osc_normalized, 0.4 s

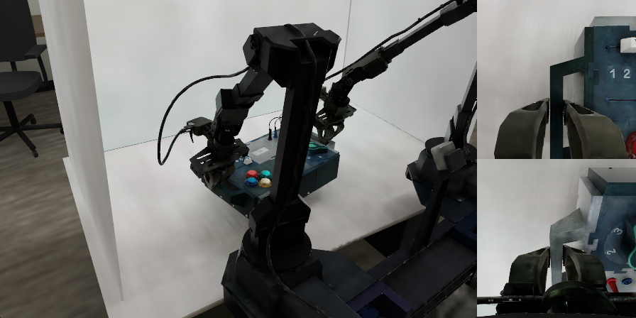R 290 -145 127, 25 1 -97, -9 100 -1, 15. L 293 239 130, 30 3 -95, 9 -100 0, 14. Camera -363 627 672, 69 -49 -53, -58 -82 0

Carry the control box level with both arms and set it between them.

[-0.060, -0.128, -0.010, -0.002, -0.001, -0.056, 1.00, 0.013, -0.134, -0.007, -0.003, 0.000, -0.047, 1.00]
